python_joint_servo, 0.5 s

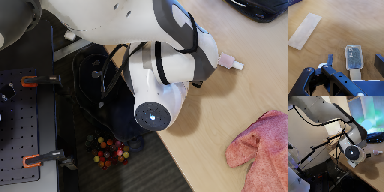R joints 2 33 -2 -127 99 141 30, 550 102 27, 34 62 -71, 86 -51 -3, 74. Camera 395 -275 926, 4 31 -95, 99 -13 0
arm.servo_j([0.043, 0.578, -0.027, -2.222, 1.720, 2.467, 0.518])
arm.gripper.move(0.074)

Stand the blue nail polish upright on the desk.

arm.servo_j([0.045, 0.597, -0.025, -2.207, 1.737, 2.469, 0.471])
arm.gripper.move(0.034)
